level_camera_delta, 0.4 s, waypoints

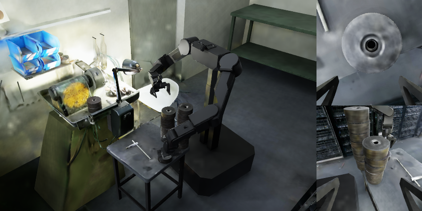R 33 1063 1687, 34 33 -88, -93 1 -36, 100. L 62 1272 1270, -10 97 22, 93 1 37, 99. Camera 1332, 0 56 83, 100 0 0

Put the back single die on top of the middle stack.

R500500500 L485512520500501500501
